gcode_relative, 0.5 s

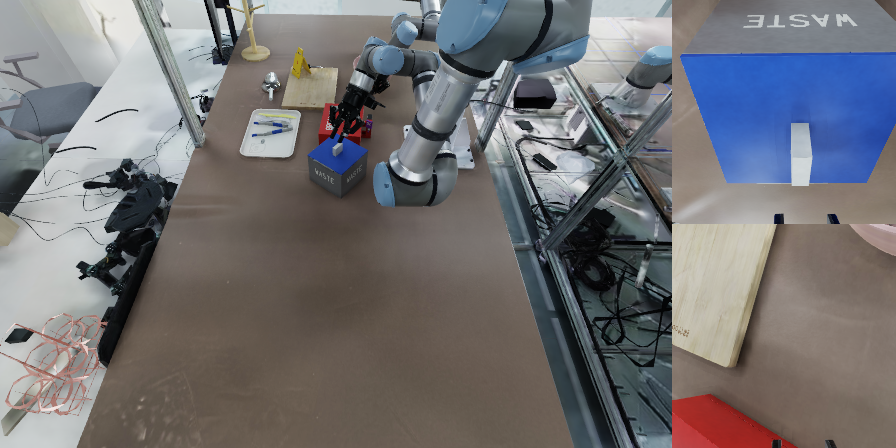R 291 -218 98, 44 -3 -90, -87 -24 -43, 33. L 406 184 205, 41 53 -74, -79 61 0, 30. Camera 377 1125 1005, 2 -58 -81, -100 -3 0

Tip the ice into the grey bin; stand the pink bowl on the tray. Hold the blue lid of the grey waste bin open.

T1 G91 G1 X4.3 Y-89.1 Z33.5 A-27.8 B9.7 C13.4 S32.7
T2 G91 G1 X0.0 Y0.0 Z0.0 A0.0 B0.0 C0.0 S29.9
